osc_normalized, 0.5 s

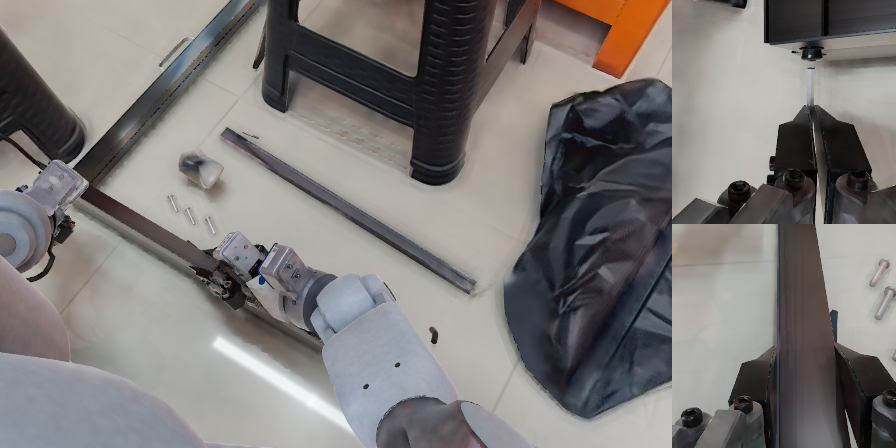R 273 85 46, -10 86 -50, 99 12 0, 28. L 201 322 42, 28 50 -82, 8 -86 -50, 3. Camera 83 -309 951, 35 27 -89, 61 -79 0

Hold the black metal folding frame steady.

[0.000, 0.000, 0.000, 0.000, 0.000, 0.000, 1.00, 0.004, 0.008, -0.013, 0.000, 0.000, 0.000, 1.00]
